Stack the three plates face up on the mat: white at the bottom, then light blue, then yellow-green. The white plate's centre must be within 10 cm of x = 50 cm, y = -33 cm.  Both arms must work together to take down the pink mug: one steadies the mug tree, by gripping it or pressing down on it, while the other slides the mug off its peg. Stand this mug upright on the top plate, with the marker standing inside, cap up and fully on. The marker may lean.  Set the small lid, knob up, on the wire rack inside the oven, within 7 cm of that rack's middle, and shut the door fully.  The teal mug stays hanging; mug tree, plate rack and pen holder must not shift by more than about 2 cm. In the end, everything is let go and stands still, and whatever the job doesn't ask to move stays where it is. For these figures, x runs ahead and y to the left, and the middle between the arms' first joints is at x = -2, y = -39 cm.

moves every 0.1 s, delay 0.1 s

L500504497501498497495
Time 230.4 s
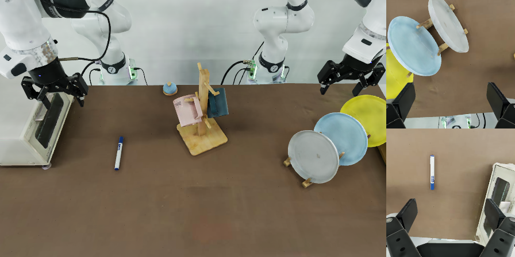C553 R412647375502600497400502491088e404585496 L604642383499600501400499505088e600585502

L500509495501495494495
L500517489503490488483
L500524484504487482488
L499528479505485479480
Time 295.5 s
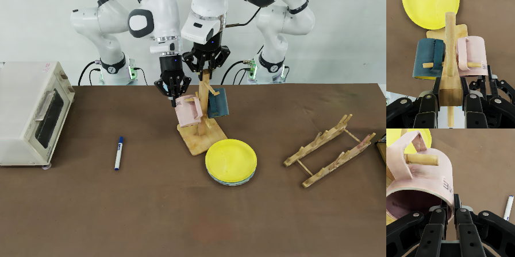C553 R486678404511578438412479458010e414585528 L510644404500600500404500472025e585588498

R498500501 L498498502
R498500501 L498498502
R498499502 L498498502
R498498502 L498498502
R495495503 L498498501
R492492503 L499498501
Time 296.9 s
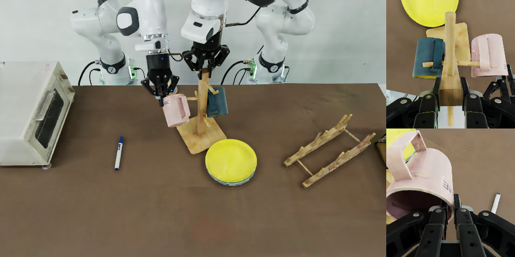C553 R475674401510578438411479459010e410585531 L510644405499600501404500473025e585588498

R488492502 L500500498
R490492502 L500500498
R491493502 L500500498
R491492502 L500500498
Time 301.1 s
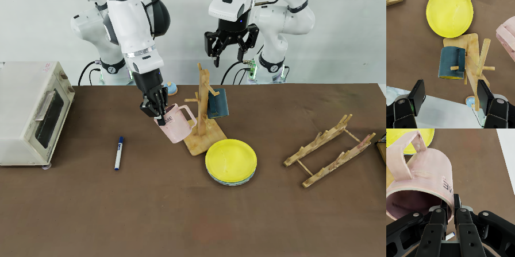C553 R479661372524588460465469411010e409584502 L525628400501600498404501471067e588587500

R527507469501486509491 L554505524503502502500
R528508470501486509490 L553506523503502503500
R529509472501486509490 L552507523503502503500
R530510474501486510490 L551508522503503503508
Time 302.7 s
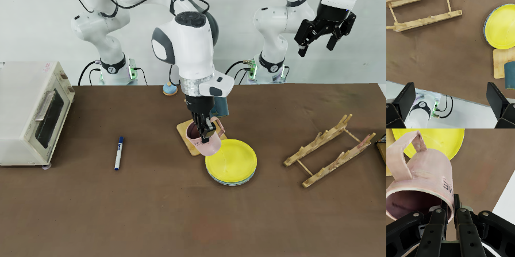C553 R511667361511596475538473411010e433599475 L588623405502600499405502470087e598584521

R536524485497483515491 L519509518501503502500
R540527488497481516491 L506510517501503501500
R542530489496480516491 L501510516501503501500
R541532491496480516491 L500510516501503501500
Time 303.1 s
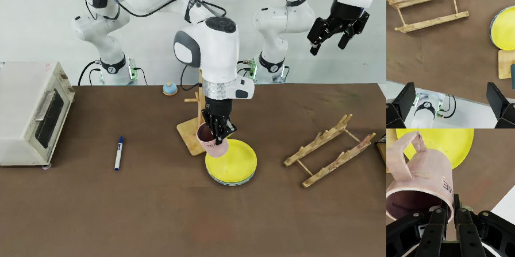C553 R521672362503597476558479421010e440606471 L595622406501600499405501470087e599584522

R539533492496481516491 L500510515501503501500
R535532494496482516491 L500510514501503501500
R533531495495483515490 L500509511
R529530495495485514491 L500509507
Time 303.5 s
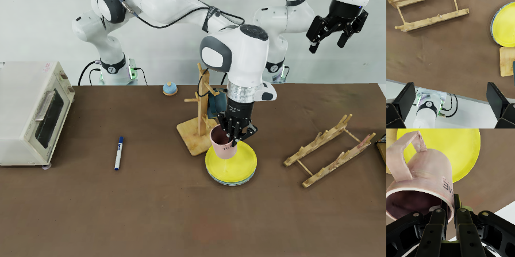C553 R533679365494596474576488436010e450617468 L595623409501600500404501472087e599584524

R525530496495486512491 L499507501
R515523492496491509491 L498505497
R510522490496494507491 L497502495
R506521488496495506491 L497500496
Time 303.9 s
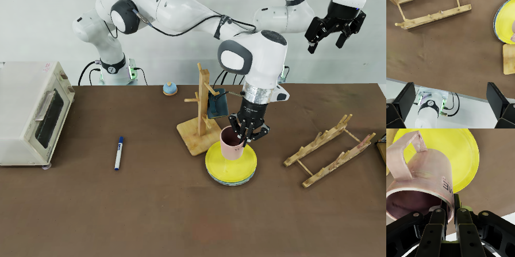C553 R542686369488595470586495449010e457625467 L595625411501600500404501473087e599584527

R502522487496497505490 L497498496
R499524487497499504491 L498498497
R498520486497500503491 L499498497
R497519485497501502491 L500498497
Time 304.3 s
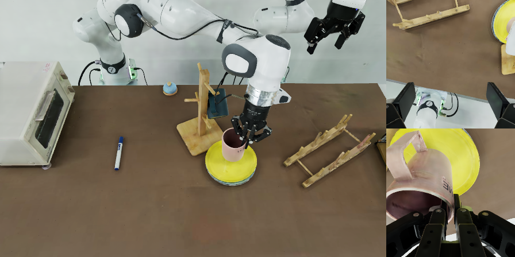C553 R544689370486594469588498453010e459628467 L595625410500600500404500473087e599584527

R497518484496501501491 L500498497
R498518484496501501491 L500498497
R498516484496501501491 L500498498
R497518485496501501491 L500499498
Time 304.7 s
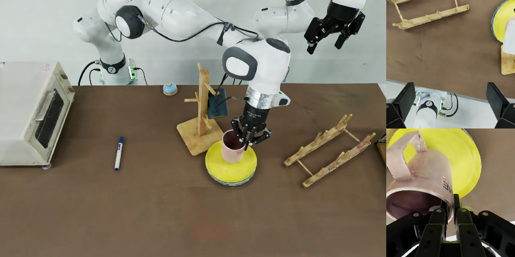C553 R544692370485594469588499453010e460629467 L595625410500600500404500473087e599584527

R497519485496501501491 L500499498
R497520486496501500491 L500500498
R496519486497501501491
R495516487497502501491
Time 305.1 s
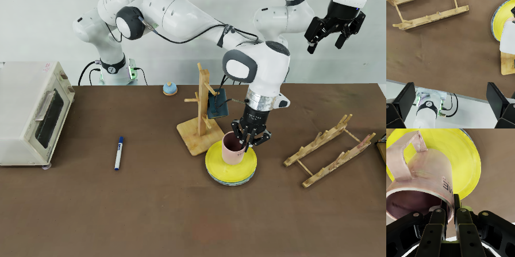C553 R544694369485594469589498454010e460629467 L595625410500600500404500473087e599584526

R495513487497502501491
R495512487496502500491
R495512486496502500491
R495512487497502501491 L500499502
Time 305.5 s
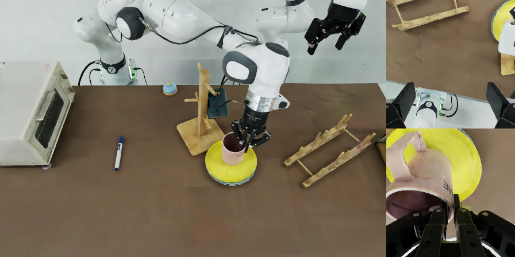C553 R544695369485594469589498454010e460630467 L595625409500600500404500473087e599584526

R495511489498502500491 L500499502
R498508492 L500499502
R500504496 L500500502
R501501499500501499525
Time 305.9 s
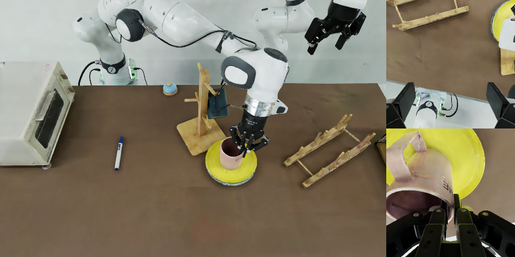C553 R543697366484593467588498453010e460631466 L595625409500600500404500473087e599584526

R501501501500500500525
R501501501500500500524
R501501501500500500514
hold
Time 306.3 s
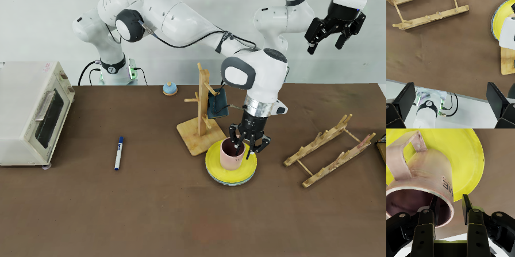C553 R543698366484593466588497452034e460631466 L595625409500600500404500473087e599584526

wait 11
R500491500
R500483500
R497468497
R494456496500500500500
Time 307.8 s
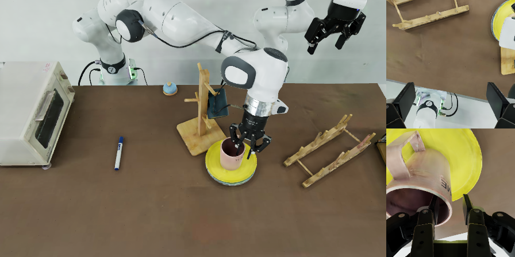C553 R543696365485593466588496452034e459631466 L595625410500600500404500473087e599584526

R487449489499499499500
R481448483498498499500
R472449476497497498500
R464451473496497498500
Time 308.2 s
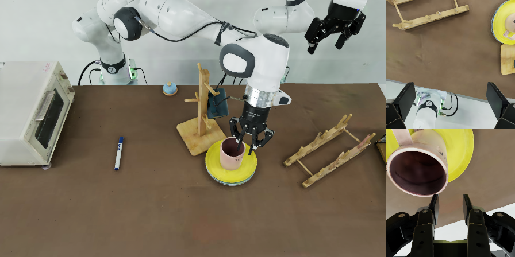C553 R541683361487592463587493452034e458628465 L595625410500600500404500473087e599584526

R457451473494496497506
R451452475493495496507
R443456484493494497508
R435458493494493497500
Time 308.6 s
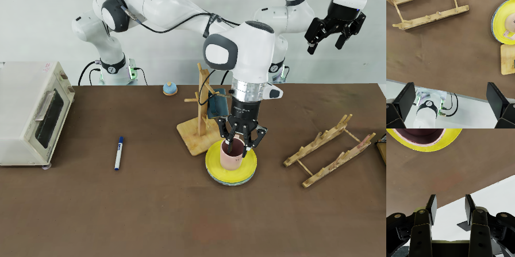C553 R531668349493589455587484454041e450619465 L595625410500600500404500473087e599584526

R435468506495493498505
R437478516496493499500
R441486522497493500500
R443495528498493501500
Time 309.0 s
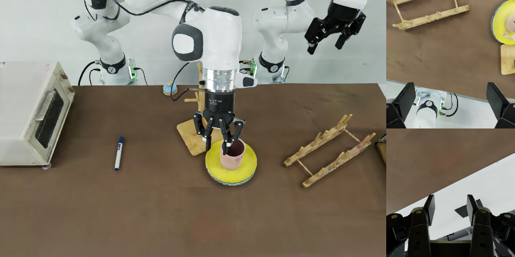C553 R515656345499586448589477460046e437604471 L595625410500600500404500473087e599584526

R444500530498492501500
R443503531498492502500
R456503526499494502500
R457506528499495502500
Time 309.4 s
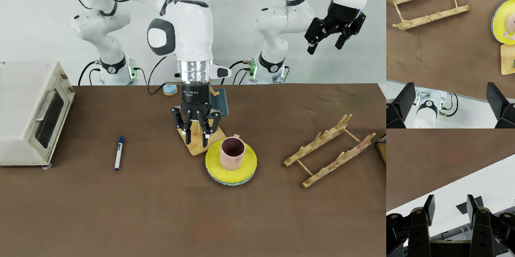C553 R502655350502584446591476466046e427594480 L595625410500600500404500473087e599584526

R458509529499494502500
R454512530499494502500
R460509524499495502500
R458511525499495502506
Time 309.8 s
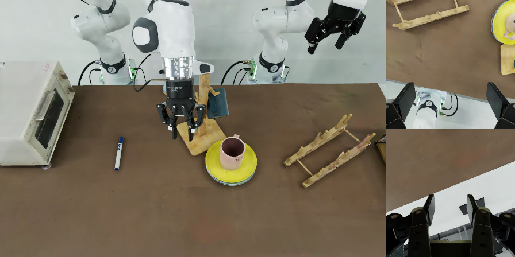C553 R492658356503583445593477471046e420589488 L595625410500600500404500473087e599584526

R457513526499495502506
R454516528499494503506
R460512523499495502500
R460514524499495502500
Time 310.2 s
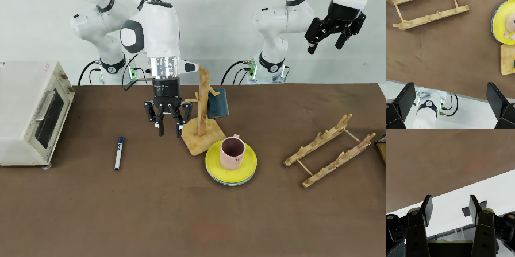C553 R483663362504583445594479475052e415586494 L595625410500600500404500473087e599584526

R459516524500495503500
R456520526500495503500
R463515521500496503500
R463516521500496503500
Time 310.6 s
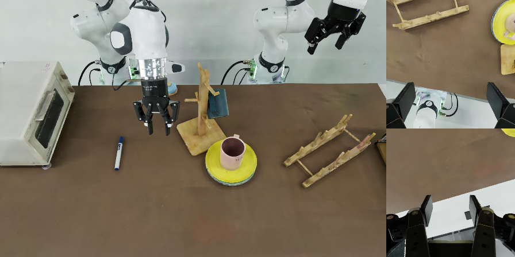C553 R476668367505583445596481479052e412585499 L595625410500600500404500473087e599584526

R462517522500495503500
R459521523500495503500
R464516519499496502500
R464518520499496503500
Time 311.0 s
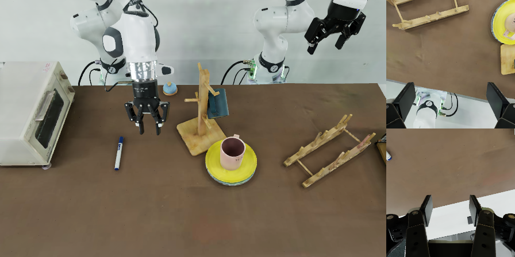C553 R468675372504584446597484483052e409584503 L595625410500600500404500473087e599584526

R463520520500495503500
R460524522500495504500
R466517517500496503500
R466518517500496503500
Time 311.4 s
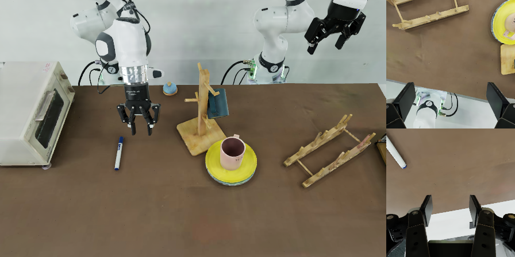C553 R459683377504584447598487487052e406583505 L595625410500600500404500473087e599584526

R465520517500496503500
R462524518501495504500
R467518515500496503500
R467520514500496503500
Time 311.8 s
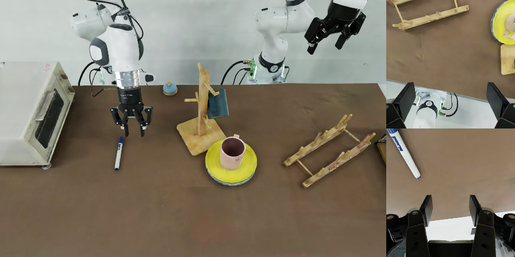C553 R450692381503585448599492491052e405583506 L595625410500600500404500473087e599584526

R467521513500496503500
R465525513501496504500
R470521511501497503500
R473520508501497502500
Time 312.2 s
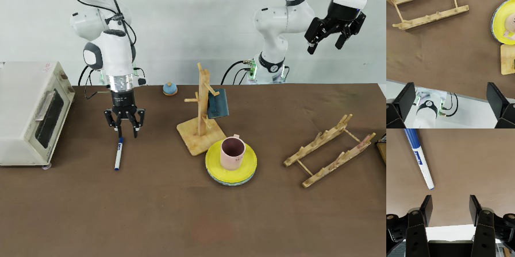C553 R443700385501586449600496495052e404583506 L595625410500600500404500473087e599584526

R477518505501497502500
R478518503500497502500
R480517502
R483516500501499501500
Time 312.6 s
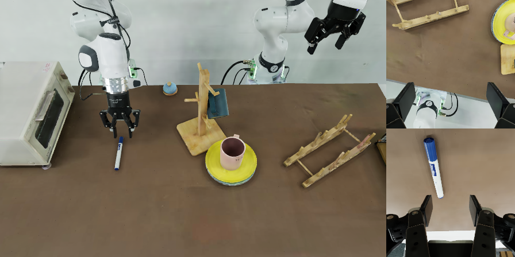C553 R437704388501586449600499499052e404583505 L595625410500600500404500473087e599584526

R486514500
R488511499
R489510499
R488510499500500500500
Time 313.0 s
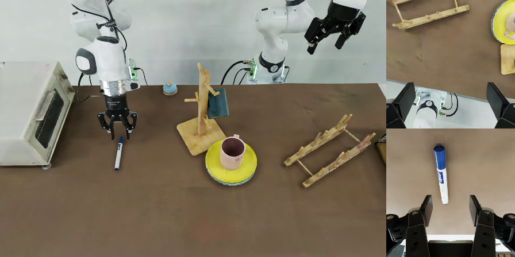C553 R435708389500587450600500501052e404583503 L595625410500600500404500473087e599584526

R488510500
R489508499
R492506498
R494504498
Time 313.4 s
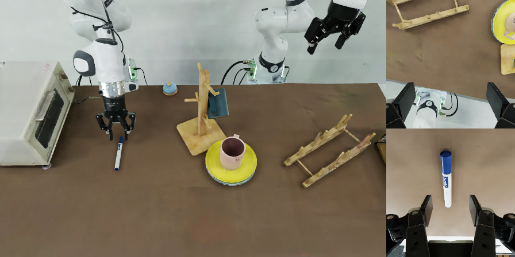C553 R433710389500587450600501502052e404584502 L595625410500600500404500473087e599584526

R495502498
R495502497
R495502497
R495502497
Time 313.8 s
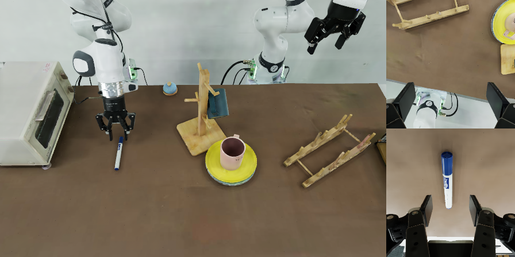C553 R432710389500587450600501502052e404584501 L595625410500600500404500473087e599584526

R496502498
R498501498
hold
hold
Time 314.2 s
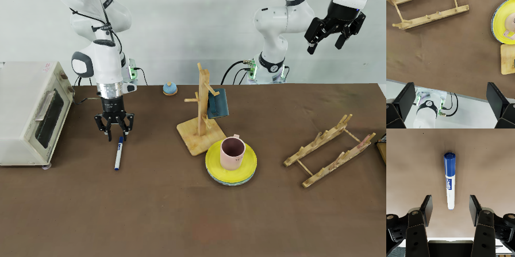C553 R431711389500587450600500501052e404584501 L595625410500600500404500473087e599584526

R500499498
R501499499
R501499499
R501499499
R501499498
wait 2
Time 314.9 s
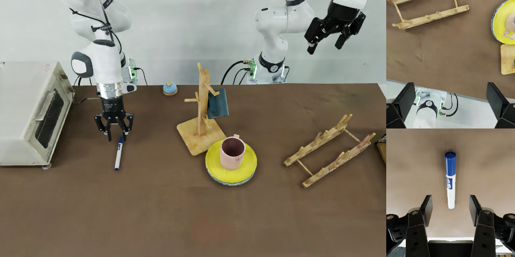C553 R431711389500587450600500501052e404584501 L595625410500600500404500473087e599584526

hold
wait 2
R500505500
R500509499
R499519496
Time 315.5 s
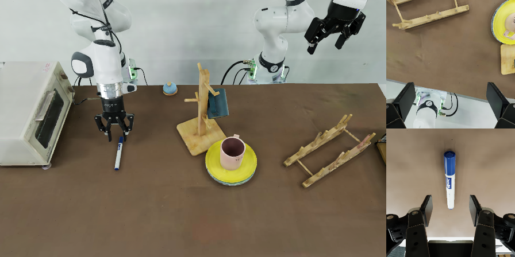C553 R431711389500587450600500501052e404584500 L595625410500600500404500473087e599584526

R499528493
R498531491
R498531490
R500521491
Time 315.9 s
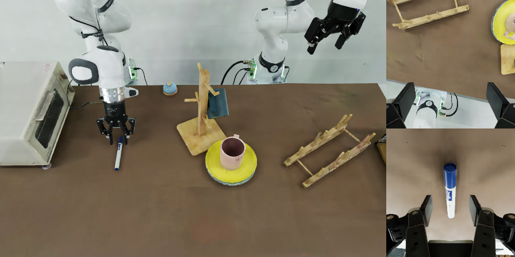C553 R431718389499586450600501501052e405586493 L595625410500600500404500473087e599584526

R501511493
R501502495
R500498498
hold
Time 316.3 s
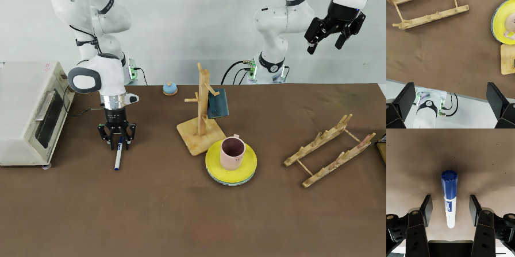C553 R431722387500587450600501500052e406588487 L595625410500600500404500473087e599584526

hold
R499498501500500500460
R499498501500500500460
R500499501500500500460
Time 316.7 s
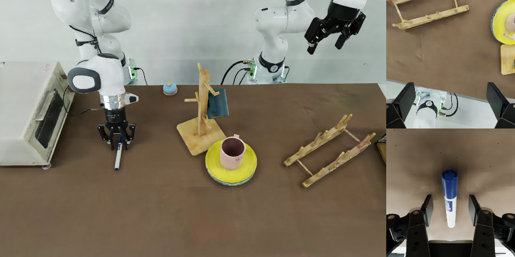C553 R431722386500587450600500500042e406588486 L595625410500600500404500473087e599584526

R501500503501500500466
R502501504501500500482
R500501503501500500486
R499501503501500501486
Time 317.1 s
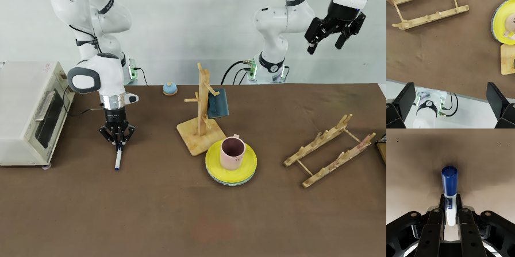C553 R432722386500587450600500500014e406588487 L595625410500600500404500473087e599584526

R498501503501501501486
R498501503
R498501503
R498501504
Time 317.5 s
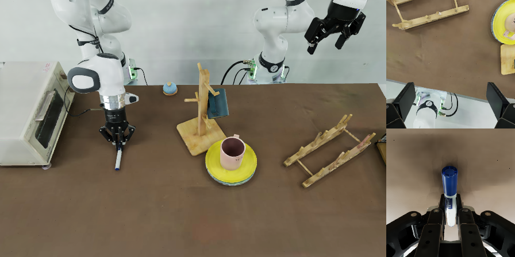C553 R432722386500587450600500501014e406588487 L595625410500600500404500473087e599584526

R498501504
R498493504
R498486504
R498471503
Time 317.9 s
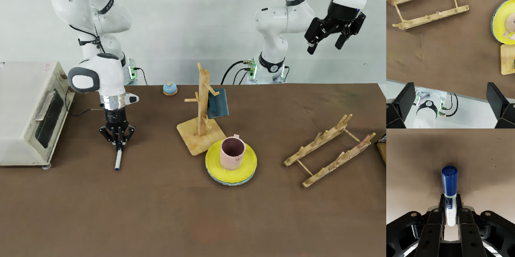C553 R432722386500587451600500500014e406587488 L595625410500600500404500473087e599584526

R498469503
R498454502
R498460502497499500490
R499468501496499500490
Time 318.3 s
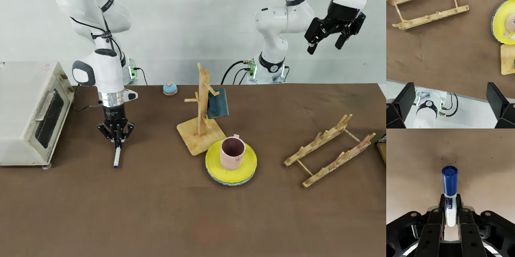C553 R431716387499588453600500499014e405585493 L595625410500600500404500473087e599584526

R502478502497499500490
R502485499
R503488496
R504488494
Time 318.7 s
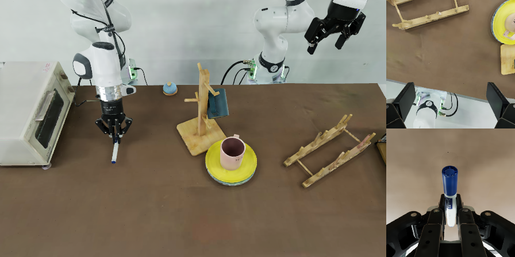C553 R430712388500588453600501500014e405584500 L595625410500600500404500473087e599584526

R503489494
R501490495
R500493495
R499497496
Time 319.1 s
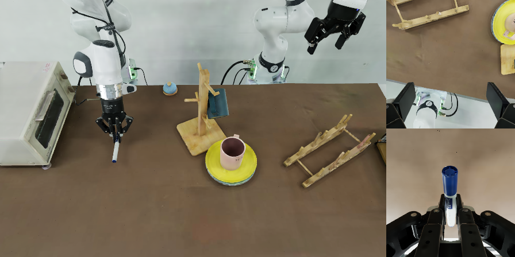C553 R431710388500587451600500501014e404584501 L595625410500600500404500473087e599584526

R500500497
R500501498
R500502498
R501502498
R501502498
R501502499
R501502499
R501502499
R501502499
R501502499
R506500498501501499490
R510498497502503499490
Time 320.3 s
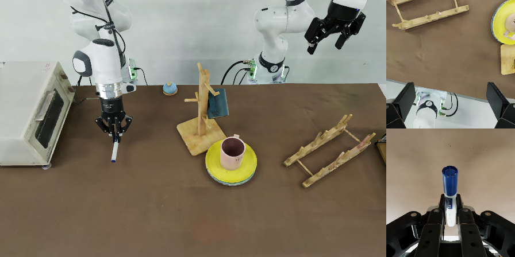C553 R431709387500587451600500500014e404584502 L595625410500600500404500473087e599584526

R521493495505504498490
R530489493507506497490
R538483491509506496490
R542480489510507495490
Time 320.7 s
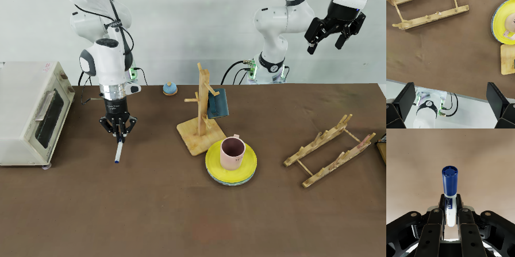C553 R435708386499589455600498495014e405584502 L595625410500600500404500473087e599584526

R534482490508506496490
R534482488508507496490
R534484487509508496490
R538484485510508495490
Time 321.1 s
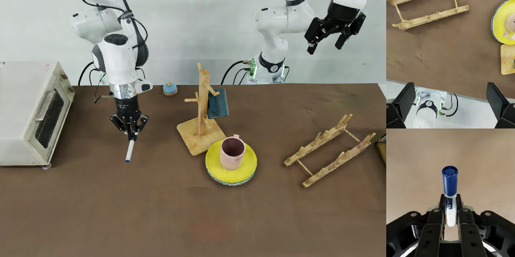C553 R449701384501593464599493486014e407584501 L595625410500600500404500473087e599584526

R529489486507506496490
R530488484507506496490
R531488484508507496490
R537484483510509495490
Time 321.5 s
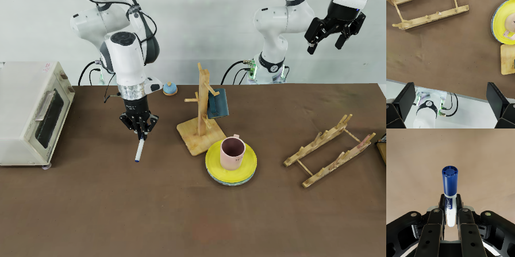C553 R458696382504596472597490478014e410585498 L595625410500600500404500473087e599584526

R530487485508507496490
R532486484508508496490
R533485483508510495490
R538482482510511494490
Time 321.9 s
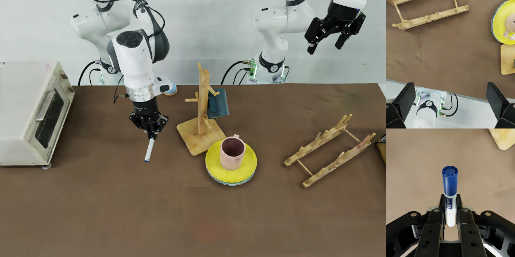C553 R468691380507598481595488471014e414586494 L595625410500600500404500473087e599584526

R530486484507509496490
R531486483508509495490
R533485483509510495490
R538482482511511493490
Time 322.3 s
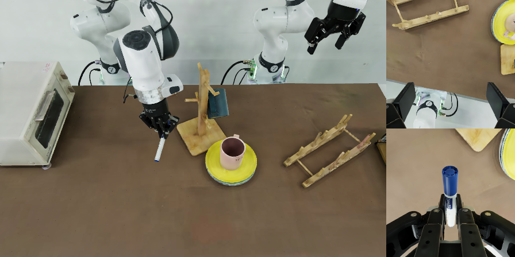C553 R478686377511599489592485463014e417588488 L595625410500600500404500473087e599584526

R542479480511512493490
R543479479511513493490
R542480479511513493490
R542481479512513492490
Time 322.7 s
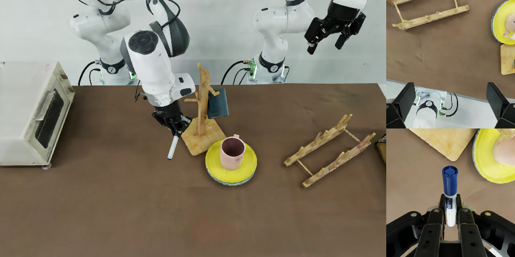C553 R490679375518598499586484452014e422592481 L595625410500600500404500473087e599584526

R542481479512514492490
R538483480511513492490
R539483480512513492490
R540482481513514491490
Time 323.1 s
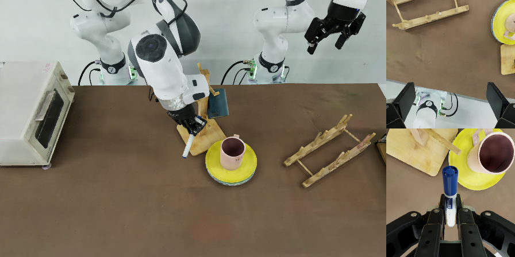C553 R503673373526596508579483441014e427598473 L595625410500600500404500473087e599584526

R533485481511513492490
R534485481512514491490
R536485482513515490490
R527487484511513492490
